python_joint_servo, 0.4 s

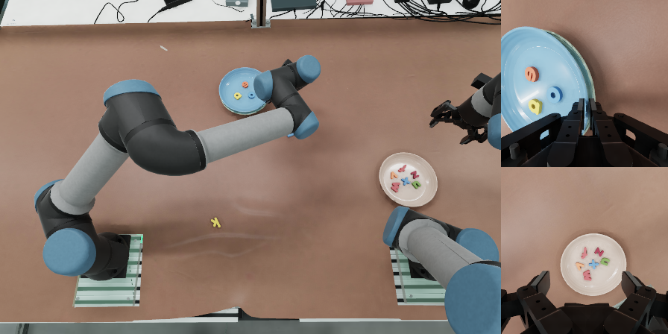R joints -203 -115 127 -101 -90 12, 330 -518 255, 0 1 -100, -58 -82 0, 85. L joints -240 -37 58 -98 -68 -33, 569 -12 62, 22 38 -90, -45 -78 -43, 6. Camera -50 36 1046, 33 2 -94, 0 -100 -2
right.servo_j([-3.545, -2.013, 2.215, -1.767, -1.567, 0.217])
right.gripper.move(0.085)
left.servo_j([-4.191, -0.642, 1.014, -1.705, -1.189, -0.574])
left.gripper.move(0.006)

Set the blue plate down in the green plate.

left.servo_j([-4.189, -0.640, 1.020, -1.711, -1.189, -0.572])
left.gripper.move(0.000)
